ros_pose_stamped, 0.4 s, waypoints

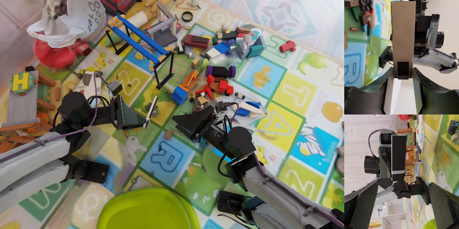R 221 -16 160, 47 86 -17, -7 -15 -99, 80. L 200 101 160, 37 -92 -15, 8 -13 99, 30. Camera 95 -19 697, 26 6 -96, 21 -98 0
right_pose: {position: {x: 0.2212, y: -0.0155, z: 0.1597}, orientation: {x: -0.741, y: 0.186, z: -0.163, w: 0.624}}
right_gripper: {position: 0.0803}
left_pose: {position: {x: 0.2002, y: 0.1011, z: 0.1603}, orientation: {x: 0.742, y: 0.153, z: 0.118, w: 0.642}}
left_gripper: {position: 0.0297}

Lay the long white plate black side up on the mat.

right_pose: {position: {x: 0.2255, y: -0.0001, z: 0.1771}, orientation: {x: -0.689, y: 0.191, z: -0.181, w: 0.675}}
right_gripper: {position: 0.0801}
left_pose: {position: {x: 0.1993, y: 0.0880, z: 0.1796}, orientation: {x: 0.697, y: 0.132, z: 0.127, w: 0.693}}
left_gripper: {position: 0.0195}
